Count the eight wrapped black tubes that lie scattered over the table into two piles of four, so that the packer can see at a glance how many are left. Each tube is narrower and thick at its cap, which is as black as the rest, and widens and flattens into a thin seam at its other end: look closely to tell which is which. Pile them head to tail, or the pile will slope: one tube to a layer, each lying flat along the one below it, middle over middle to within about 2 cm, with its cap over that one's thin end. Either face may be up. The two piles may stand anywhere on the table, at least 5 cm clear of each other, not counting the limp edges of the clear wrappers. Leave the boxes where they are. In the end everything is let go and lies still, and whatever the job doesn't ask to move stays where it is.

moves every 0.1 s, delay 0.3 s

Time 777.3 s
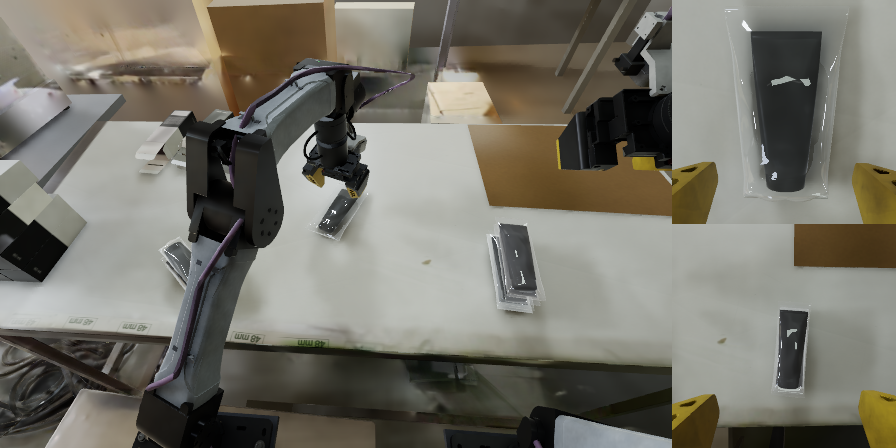C550 R576560323503588547600501491072 L497620371500600508589504454072

L500540500496501502500
L501531501
L501526501
L500524500497501501500
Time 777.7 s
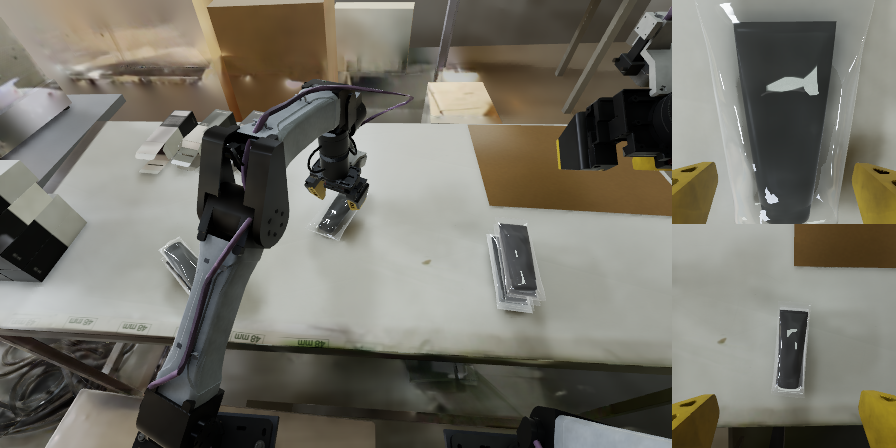C550 R576560323503588547600501491072 L497630370497600502588504453072

L500523499497501502495
L500523498496501502495
L499523497496500502490
L499521497496500502490
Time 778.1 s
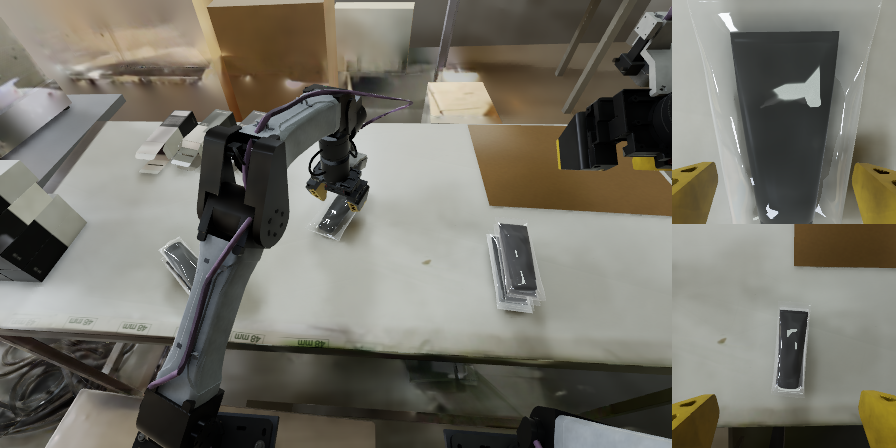C550 R576560323503588547600501491072 L497632371498600504588504453071

L499515497497500501490
L500507499499500501490
L501501500500500500490
L501499500500500500490
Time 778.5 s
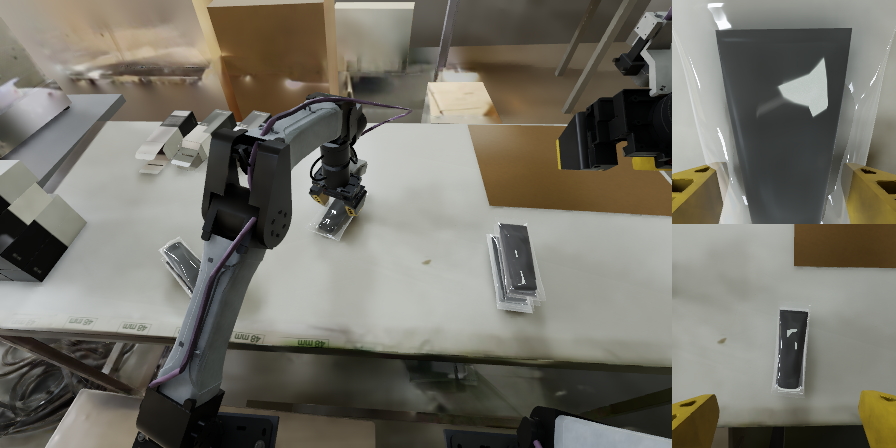C550 R576560323503588547600501491072 L497636370497600501588503453058

L501499500500500500490
L500499500500500500495
L500489500500500500495
L500478500500500500495
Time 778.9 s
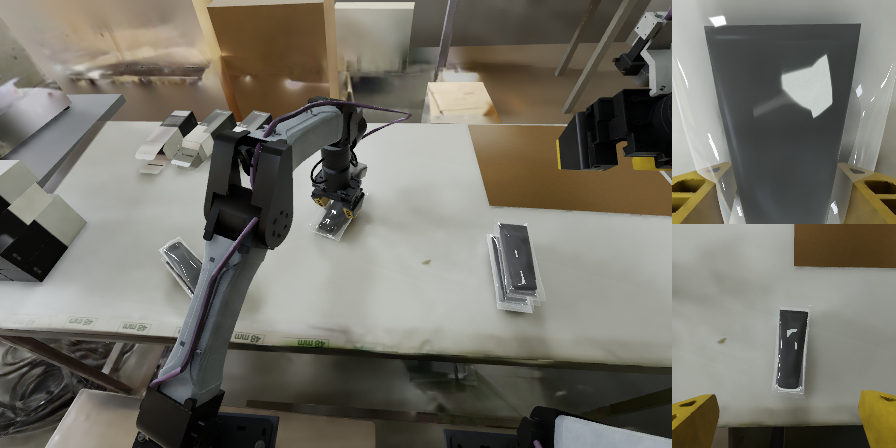C550 R576560323503588547600501491072 L497638370496600500588503453050

L500452501504500498505
L500430499508500496500
L491413493510497496500
L485395489513494494500
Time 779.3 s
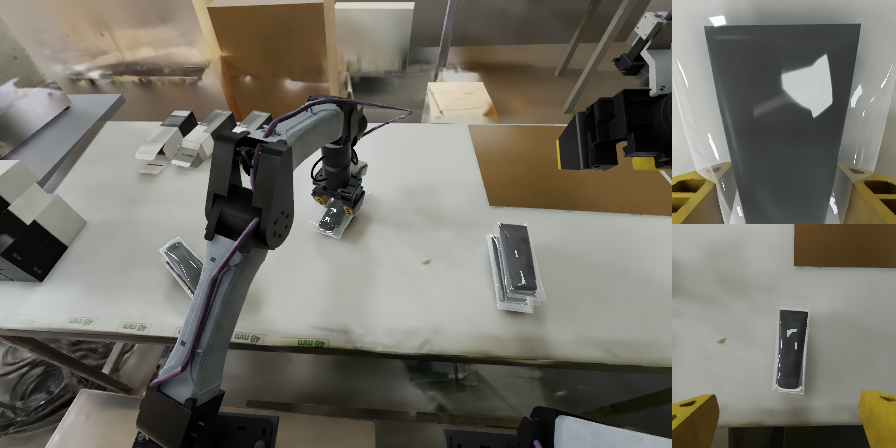C550 R576560323503588547600501491072 L497635371497600501588503453050

L465400478508484497500
L447417466500474501500
L434450460494468503500
L430477457490465505500
